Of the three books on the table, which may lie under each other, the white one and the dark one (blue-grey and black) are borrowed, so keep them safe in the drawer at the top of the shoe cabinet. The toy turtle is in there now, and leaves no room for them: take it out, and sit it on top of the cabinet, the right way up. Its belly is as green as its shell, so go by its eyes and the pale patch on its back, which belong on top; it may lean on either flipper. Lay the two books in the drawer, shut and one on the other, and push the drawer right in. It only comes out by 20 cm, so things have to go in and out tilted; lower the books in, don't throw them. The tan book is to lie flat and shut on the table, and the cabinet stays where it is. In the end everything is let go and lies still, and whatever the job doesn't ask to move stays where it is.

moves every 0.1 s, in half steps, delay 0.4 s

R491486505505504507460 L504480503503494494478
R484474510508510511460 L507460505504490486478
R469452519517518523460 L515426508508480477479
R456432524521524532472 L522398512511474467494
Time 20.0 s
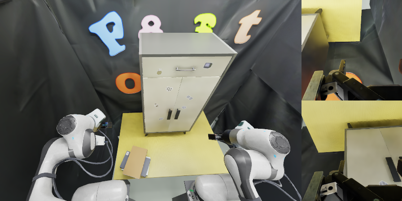C547 R602670332494587549400495496088e597662190 L422669348497586550400499495088e446631199

R449418527525530536487e466510495 L526380512512470461500
R448412524526532538500e458514496 L529372511510468459500
R450412525528534539500 L528372512511468457500
R456412524528534539500 L528374514508468459500
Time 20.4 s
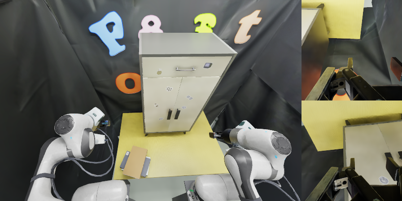C547 R600667334491585553401490500052e597662190 L423664349499585553401505489066e446631199

R456414522528534539500 L528376518506468458500
R455414519528534539500 L529376519504468458500
R453414517528534539500 L531376521503468456500
R455414517528534539500 L533376521503468456500
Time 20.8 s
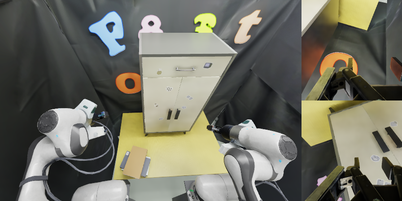C547 R592656339484575564405470511044e595662190 L426646350506580560407526475066e446631199

R455414517528536539500 L537376522499470453500
R457414518528536539500e436526498 L539376522497472453500
R459414516528536539500 L541376521495476453500
R461414516528536539500 L541376523493476450500
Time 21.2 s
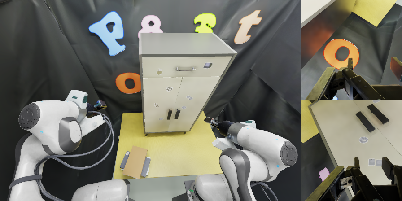C547 R585644344482563575415451520044e590662190 L430629352512574566420546463066e448628202

R460412520530534539500 L543378521492478450500
R460412522530532541500 L545380521490480450500
R457412530530530543500 L549384522488484450500
R456412538527526545500 L549386522488486450500
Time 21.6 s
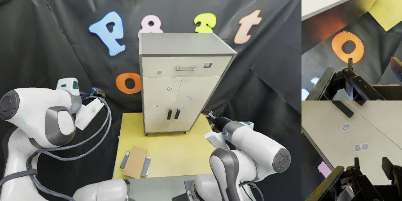C547 R578632348484549585430433525044e585662190 L435612354519570569439563453066e449624206

R454412550527522545500 L552388520486488449500
R452410561525520546500 L552390520484490449500
R450410573525516548500 L550390518484490449500
R449410583525512548500 L550390518484490449500
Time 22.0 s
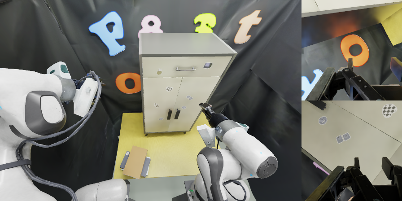C547 R571620352488533594448417523044e577662192 L442596355529566569461574445066e449619213

R448410589525508548500 L548390516484492449500
R447410591525506550500 L548390514484492449500
R453420582521504546500 L543404513487494455500
R460428573518504539500 L537416510488496460500
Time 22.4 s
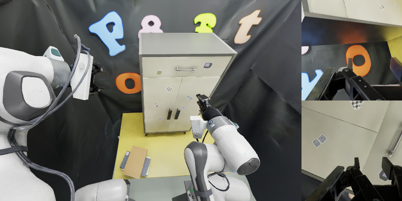C547 R564609358492516598470406513044e570656195 L449581357541562567485577438066e447613221

R476448551512504528500 L525442506492500472500
R487464530507502517500 L516464502495502483500
R496476514504502511500 L510478500495504491500
R499482504503502509500 L510484498497504493500
